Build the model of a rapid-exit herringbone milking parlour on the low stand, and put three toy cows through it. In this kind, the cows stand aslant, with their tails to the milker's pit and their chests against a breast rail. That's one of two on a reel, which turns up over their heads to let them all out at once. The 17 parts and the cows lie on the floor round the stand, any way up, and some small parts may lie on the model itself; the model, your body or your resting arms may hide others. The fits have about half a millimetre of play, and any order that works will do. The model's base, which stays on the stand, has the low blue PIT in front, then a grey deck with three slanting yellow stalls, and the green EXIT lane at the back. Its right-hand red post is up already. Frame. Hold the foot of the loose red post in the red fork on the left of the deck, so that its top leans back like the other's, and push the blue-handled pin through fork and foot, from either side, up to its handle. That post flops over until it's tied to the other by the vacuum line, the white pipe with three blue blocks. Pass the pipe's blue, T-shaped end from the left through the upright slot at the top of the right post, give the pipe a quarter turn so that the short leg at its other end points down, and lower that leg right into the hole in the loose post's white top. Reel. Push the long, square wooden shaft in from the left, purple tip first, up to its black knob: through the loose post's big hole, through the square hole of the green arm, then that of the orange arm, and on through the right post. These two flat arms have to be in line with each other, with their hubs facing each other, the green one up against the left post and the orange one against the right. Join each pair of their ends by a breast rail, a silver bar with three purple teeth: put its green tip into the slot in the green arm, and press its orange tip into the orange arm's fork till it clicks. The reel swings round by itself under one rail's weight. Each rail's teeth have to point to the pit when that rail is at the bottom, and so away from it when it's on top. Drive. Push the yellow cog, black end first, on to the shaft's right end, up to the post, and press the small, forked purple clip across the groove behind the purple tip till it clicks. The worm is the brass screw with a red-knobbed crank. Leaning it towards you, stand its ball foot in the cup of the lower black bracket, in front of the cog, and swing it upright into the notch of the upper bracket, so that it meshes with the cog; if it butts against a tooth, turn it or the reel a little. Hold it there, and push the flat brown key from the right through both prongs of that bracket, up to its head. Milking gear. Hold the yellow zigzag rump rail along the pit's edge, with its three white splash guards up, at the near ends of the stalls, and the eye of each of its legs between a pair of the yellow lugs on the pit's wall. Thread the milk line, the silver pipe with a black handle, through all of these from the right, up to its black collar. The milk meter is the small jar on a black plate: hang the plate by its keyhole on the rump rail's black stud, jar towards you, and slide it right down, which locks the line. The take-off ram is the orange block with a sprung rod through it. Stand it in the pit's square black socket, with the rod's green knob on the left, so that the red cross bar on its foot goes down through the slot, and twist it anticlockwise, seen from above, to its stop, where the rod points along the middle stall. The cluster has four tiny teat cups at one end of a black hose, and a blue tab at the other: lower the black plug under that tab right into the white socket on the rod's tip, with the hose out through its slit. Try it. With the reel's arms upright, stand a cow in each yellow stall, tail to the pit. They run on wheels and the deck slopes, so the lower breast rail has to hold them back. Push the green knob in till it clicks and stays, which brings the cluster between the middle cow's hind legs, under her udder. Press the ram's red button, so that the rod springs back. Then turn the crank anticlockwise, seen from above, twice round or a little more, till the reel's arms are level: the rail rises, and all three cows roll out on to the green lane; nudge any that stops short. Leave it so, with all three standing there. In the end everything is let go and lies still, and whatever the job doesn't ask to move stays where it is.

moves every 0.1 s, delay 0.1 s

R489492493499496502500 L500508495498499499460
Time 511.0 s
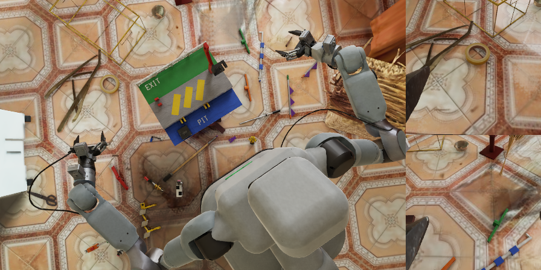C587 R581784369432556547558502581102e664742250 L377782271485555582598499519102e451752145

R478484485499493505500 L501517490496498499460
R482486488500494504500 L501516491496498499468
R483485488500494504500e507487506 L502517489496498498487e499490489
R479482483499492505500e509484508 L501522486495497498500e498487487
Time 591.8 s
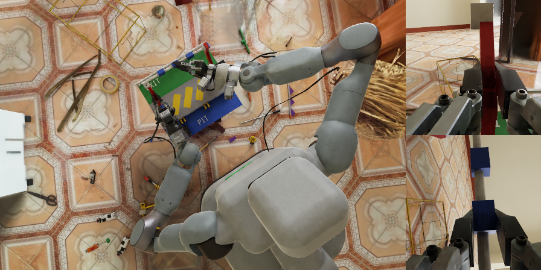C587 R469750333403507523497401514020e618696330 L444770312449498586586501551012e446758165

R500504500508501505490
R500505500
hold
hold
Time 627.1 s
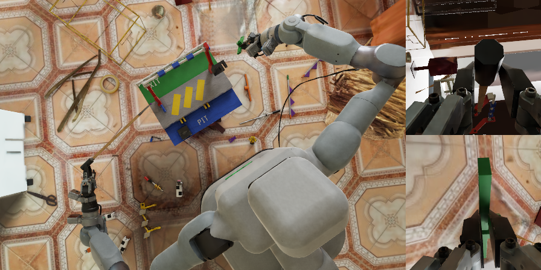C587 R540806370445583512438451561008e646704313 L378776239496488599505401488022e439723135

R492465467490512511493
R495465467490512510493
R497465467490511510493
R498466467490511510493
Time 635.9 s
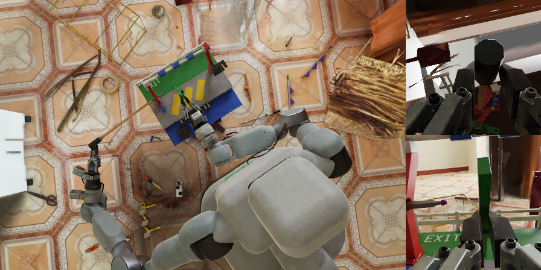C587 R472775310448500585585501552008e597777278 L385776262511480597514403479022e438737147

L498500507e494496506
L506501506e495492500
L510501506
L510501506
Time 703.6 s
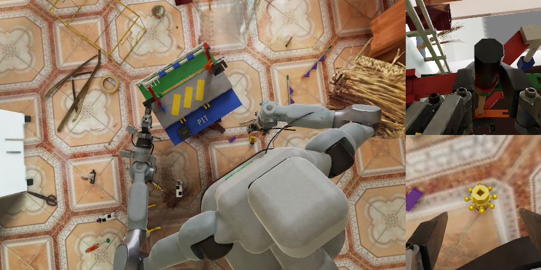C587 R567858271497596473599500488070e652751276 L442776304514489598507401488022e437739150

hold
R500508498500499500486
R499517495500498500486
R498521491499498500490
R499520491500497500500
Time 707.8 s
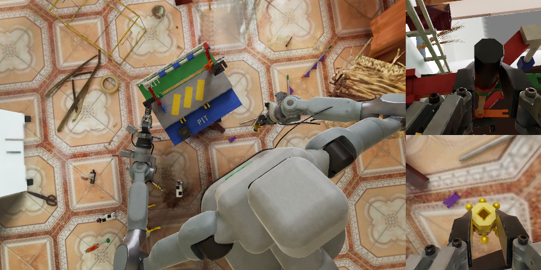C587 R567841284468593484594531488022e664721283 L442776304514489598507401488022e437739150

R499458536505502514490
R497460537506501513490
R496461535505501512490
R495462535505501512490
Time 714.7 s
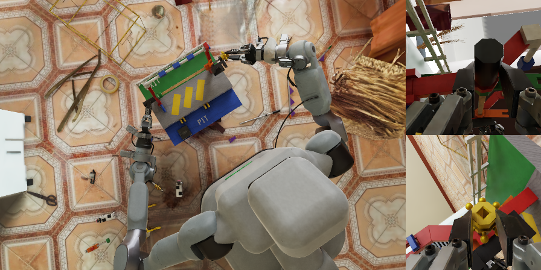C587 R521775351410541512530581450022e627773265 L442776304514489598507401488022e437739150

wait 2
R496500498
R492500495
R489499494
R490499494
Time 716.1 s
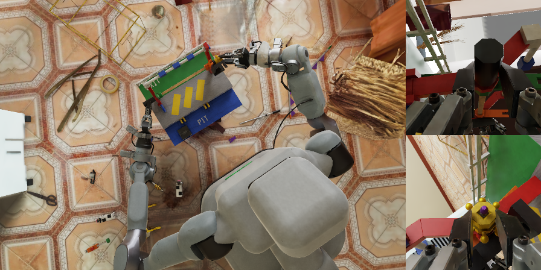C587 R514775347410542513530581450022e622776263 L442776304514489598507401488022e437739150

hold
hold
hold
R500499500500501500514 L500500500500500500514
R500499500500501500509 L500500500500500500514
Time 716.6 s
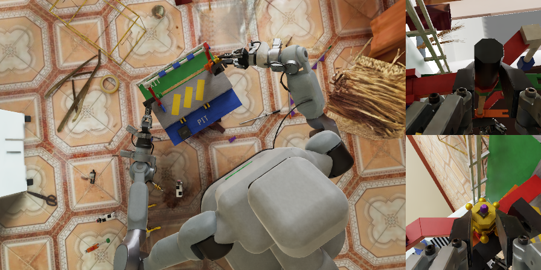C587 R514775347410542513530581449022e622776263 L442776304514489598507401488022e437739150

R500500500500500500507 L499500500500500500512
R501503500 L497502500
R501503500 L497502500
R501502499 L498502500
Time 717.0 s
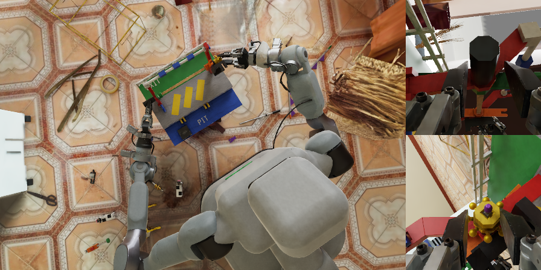C587 R513775347410541513530581449030e622776263 L443775304515489598507401488034e437739150

L498502500
hold
hold
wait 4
R510495499500500500533 L499501492
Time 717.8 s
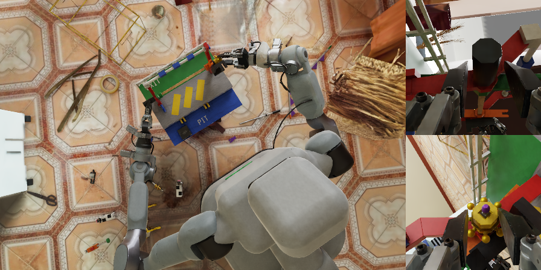C587 R513775347410542513530581449030e622776262 L442775304514489598507401488034e437738150

R521491498500500500533 L498502485
R529490499501501500523 L497503481
R532491498502502500507 L498502481
R533500498504505498500 L498502481
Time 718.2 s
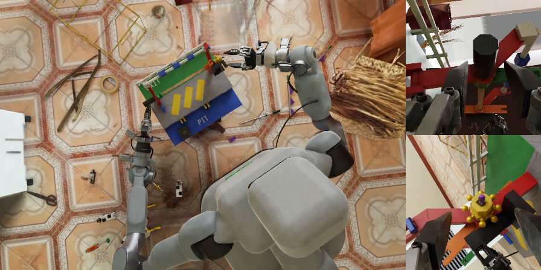C587 R522772346410542513530581449062e627774259 L441776298514489598507401488034e436735147

R533509498505508496500 L498502482
R532512496505509496500e515494461 L499501489
R531512495505509496500e516492460 L500501496
R530515492504508496500
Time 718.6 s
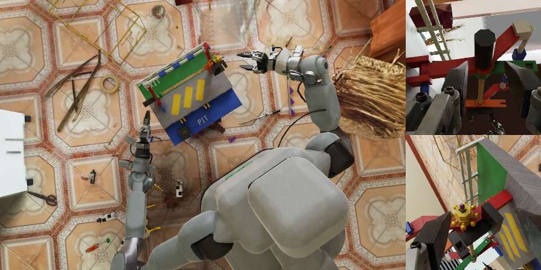C587 R536776345415545526529583452063e633772246 L441777293514489598507401488034e436732145

R529516491503508496500
R527518490502508497500
R525518487501507497500e520479465
R521522484499505497500e528474472
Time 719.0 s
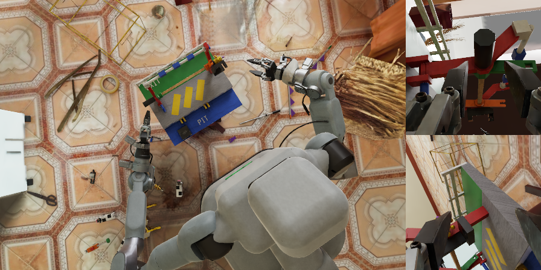C587 R547783342421549538528583452063e635769230 L441777293514489598507401488034e436732145

R516526479497503497500
R508527477494501499500
R502526476492500500500e519481492
R501528477491499499500e524479500
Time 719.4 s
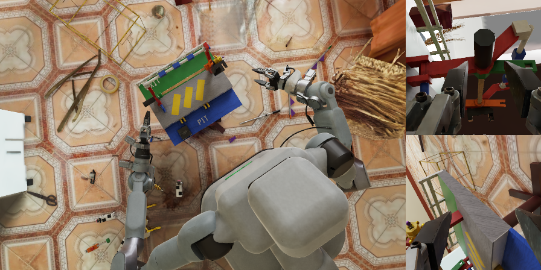C587 R553793334424553538529580447063e642761221 L441777293514489598507401488034e436732145

R502531476490497498500
R502530479489498498500
R504531480488498498500
R504531481488497498500e515491515
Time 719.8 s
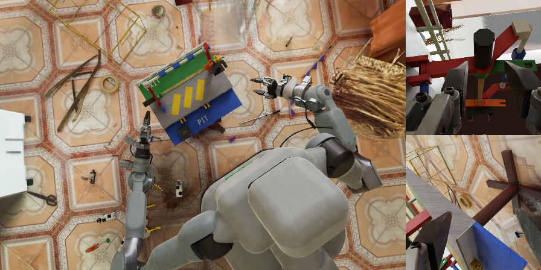C587 R553805325425560528533570437063e649756222 L441777293514489598507401488034e436732145

R506533483488497497500e515491519
R508534484487497496500
R507534485486497496500
R507532487487497496500
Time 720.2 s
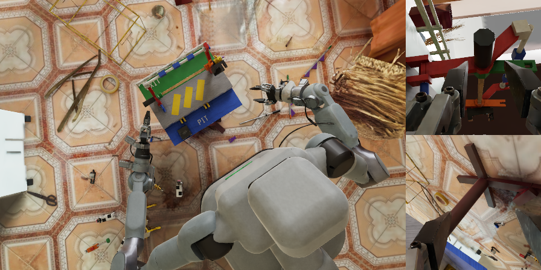C587 R555818317427567512539556427063e653754229 L441777293514489598507401488034e436732145

R507532486487497496500
R505532485488497496500
R503531484489497496500e489514510
R501529481489497497500e484517505
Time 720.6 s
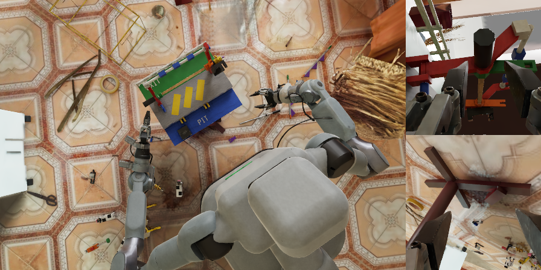C587 R558831310431572496546539420063e653755236 L441777293514489598507401488034e436732145

R498528481490498498500
R497528480490498498500
R496527478490498498500
R495526477491499498500e484514498
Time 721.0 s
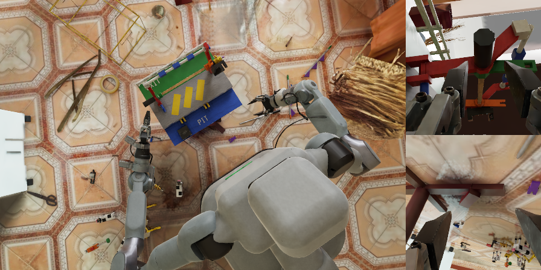C587 R558842302435573482551525418063e648760238 L441777293514489598507401488034e436732145

R494525476492499498500e482514495
R492524476492499498500
R492524476493498498500
R492524475493499498500
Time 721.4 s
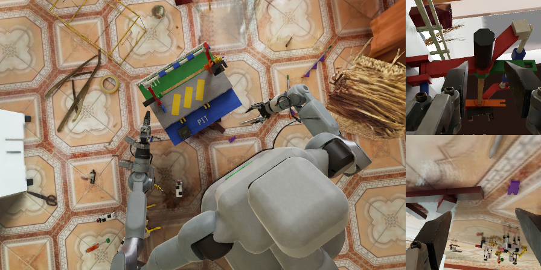C587 R556852292438573472553514416063e643765238 L441777293514489598507401488034e436732145

R492522475493499499500
R494514485496499499500
R495511488497499499500
R494511487497500499500
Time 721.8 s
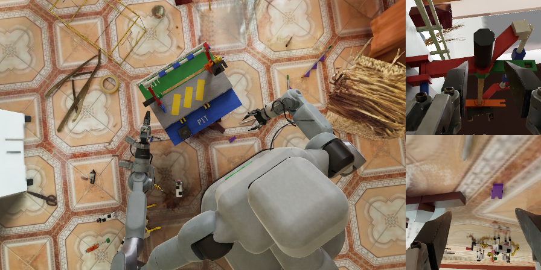C587 R554860283440572466555506417063e640767238 L441777293514489598507401488034e436732145

R494512485496500499500
R495509489
R496507493498500500500
R496506493
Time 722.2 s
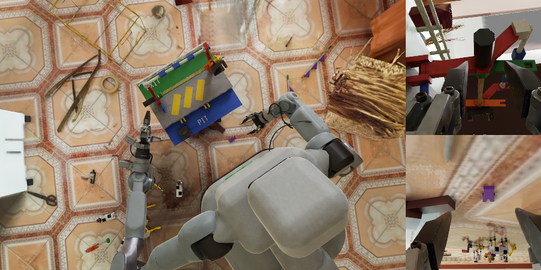C587 R552864278441572462556502417063e638768237 L441777293514489598507401488034e436732145

R496505494
R496505495499500500500
R496505494
R496505494498500500500
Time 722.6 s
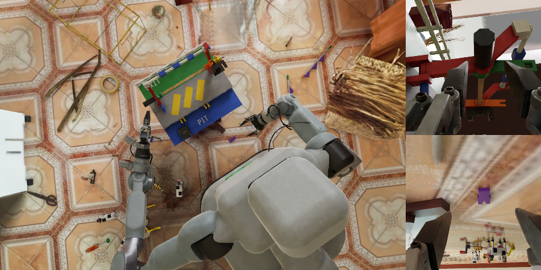C587 R551866276442571461556501417063e637769237 L441777293514489598507401488034e436732145

R497504496
R498502499
R497500500
R497499500
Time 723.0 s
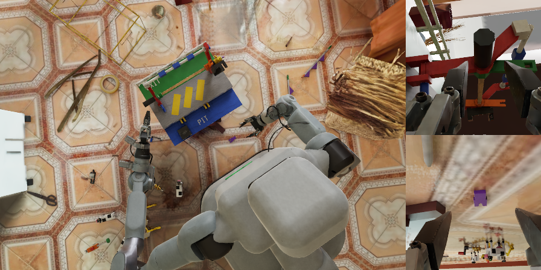C587 R551867274442571460556499417063e636769237 L441777293514489598507401488034e436732145

R497499501
R498500501
hold
hold
hold
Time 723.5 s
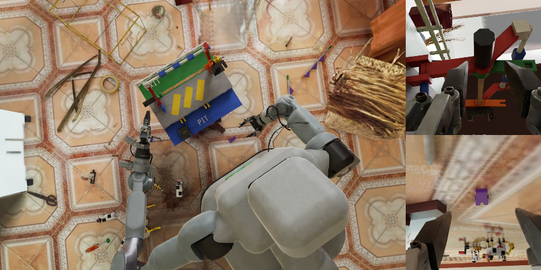C587 R550867274442571460556499417063e636770237 L441777293514489598507401488034e436732145

hold
R495506496500499500486
R490511493500498500486
R487514491499498500490
R488514492
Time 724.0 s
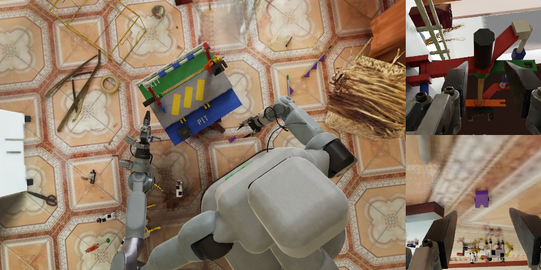C587 R548870273442571459557499418051e634771237 L441777293514489598507401488034e436732145

R493509495
R495507495
R495508496
R494508495
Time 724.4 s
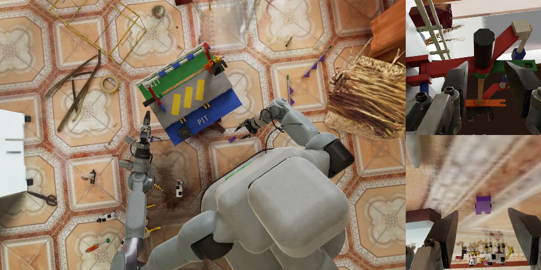C587 R544874270442570458557499418050e631773238 L441777293514489598507401488034e436732145

R496507496
R496506497
R498504498
R498503498e502499505
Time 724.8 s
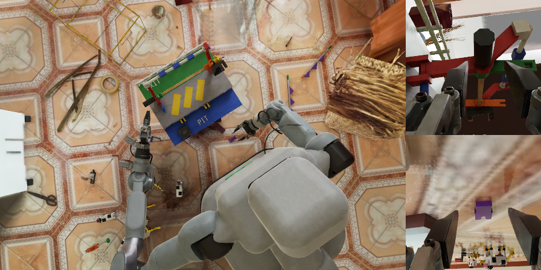C587 R542876269442570458557499418050e629774237 L441777293514489598507401488034e436732145

R497505498e502500505
R498506497
R499504499
hold
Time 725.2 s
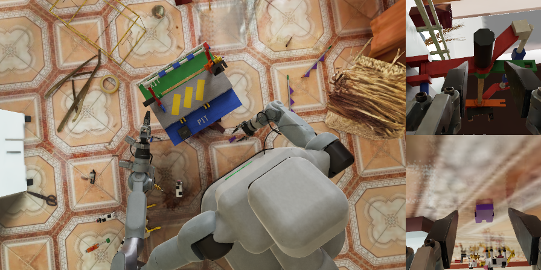C587 R541878268442570458558499418050e629774239 L441777293514489598507401488034e436732145

hold
hold
hold
R501500500500500500460
R501500500500500500460
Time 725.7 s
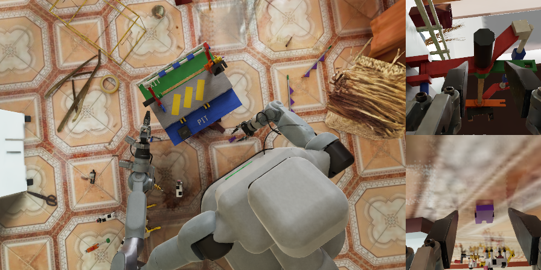C587 R541878268442570458558499418050e629774239 L441777293514489598507401488034e436732145

R501500500500500500462
R501500500500500500480
R501500500500500500486
R500500500500500500486
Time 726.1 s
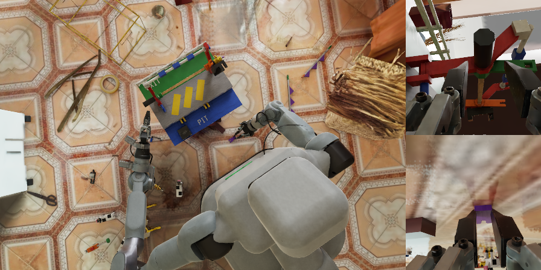C587 R541878268442570458558499418015e629774238 L441777293514489598507401488034e436732145

R500500500500500500486
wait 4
R500489500
R500477500
R499471501
R498471502
R498482501
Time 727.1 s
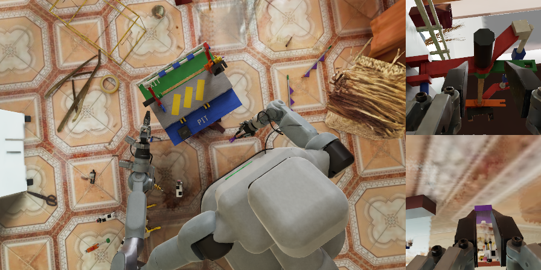C587 R541870267443570458558498418015e632772237 L441777293514489598507401488034e436732145

R499493501
hold
hold
hold
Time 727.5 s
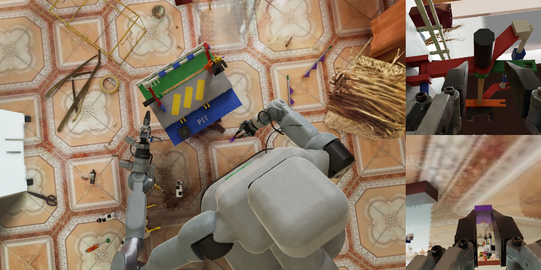C587 R540867268442570458558499418015e633771236 L441777293514489598507401488034e436731145

hold
L514490505499501503536
L528480510498502507536
L541470514499503508525
L545467517499503509508
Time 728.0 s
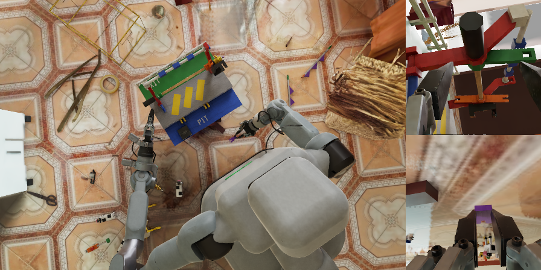C587 R540867268442570458558499418015e633771236 L448773295516493598514401491065e435729144

L541471515499503508500
L534476513499502506500
L530482512499502507500
L531482513499503507500
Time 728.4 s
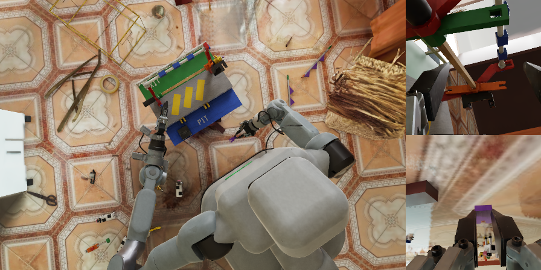C587 R540867268442570458558499418015e633771236 L462764301520499598526404493069e434728145

L531485515498502507500
L532487516498502508500e504519509
L533489516498502508500e505522512
L530490517498502509500
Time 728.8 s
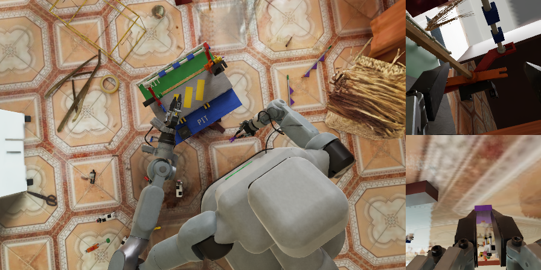C587 R540867268442570458558499418015e633771236 L475760307522506597538407497069e434732148

L531489517498502510500
L531488517498502511500
L532486516497503512500
L532485516497503513500
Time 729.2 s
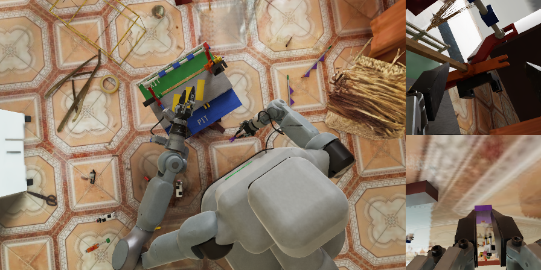C587 R540867268442570458558499418015e633771236 L486758314523515596553415501069e435741157

L532486517497502514500
L533490517496502513500
L533492517495502513500
L531494517495502513500
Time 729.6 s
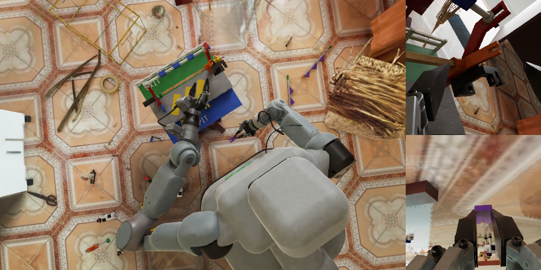C587 R540867268442570458558499418015e633771236 L498755320520527594570428505069e436749172

L521494511498502507500e509516532
L517497510498501505500e510514527
L515501511496500507500
L518498511498501507500
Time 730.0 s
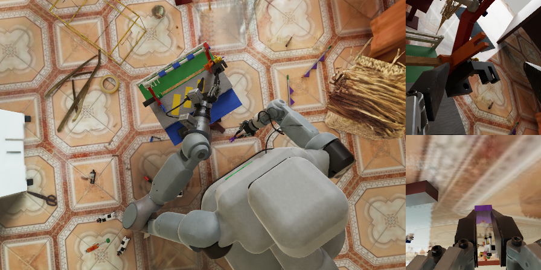C587 R540867268442570458558499418015e633771236 L506754325518534592578438508069e439756187

L512499508498500505500
L511502506498501504500
L509500506499501503500
L507501505498500503500
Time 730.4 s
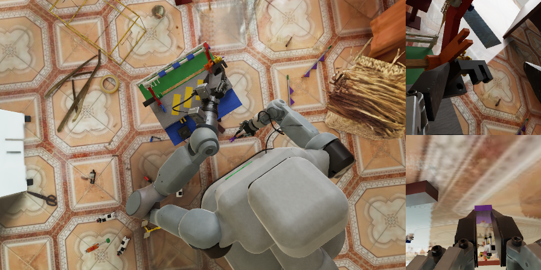C587 R540867268442570458558499418015e633771236 L511754328516538591583444509069e441758197

L507500505498500503500
L508500505499500503500
L507501505499500503500
L506501504
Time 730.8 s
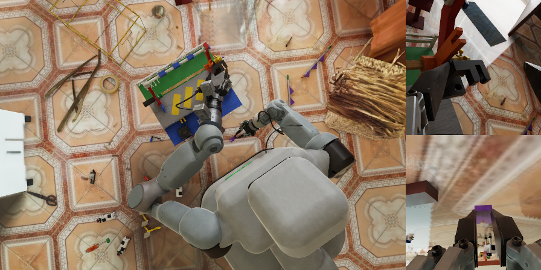C587 R540867268442570458558499418015e633771236 L513755329513541590585448511069e443758203

L503500502
hold
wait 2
R507495500503495503490
R515489501506490506490
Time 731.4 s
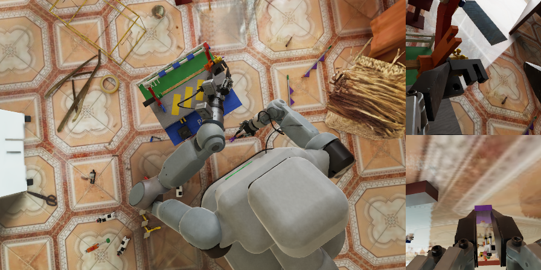C587 R541866268442570458559500419015e634771236 L514755330513541590585449511069e444759205

R520485502507488508490
R521483501508487509490
R521483502509486508490
R520483502509486508490
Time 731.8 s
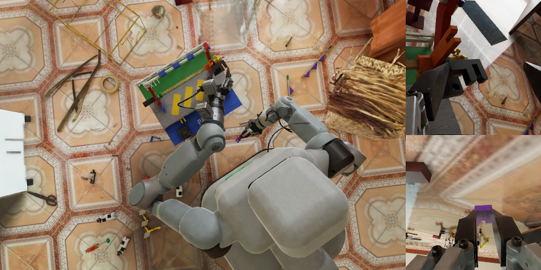C587 R549860268442568455572516432015e642765240 L514755330513541590586449511069e444759205

R518482503509486509490e532474529
R519483502509486509490e548450568
R520483499509484508490
R520483496509483507490
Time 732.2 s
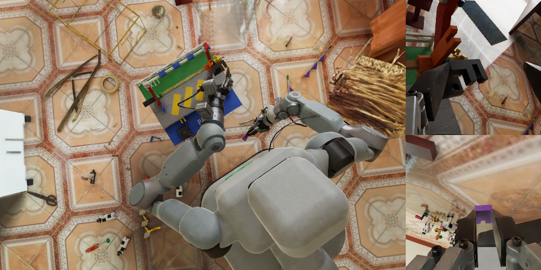C587 R556852271442567454580535450015e656751257 L514755330513541590586449511069e444759205

R517483497509484507490
R516483498509485507490
R514482501509485508490e497459544
R511482502509485508490e496465533
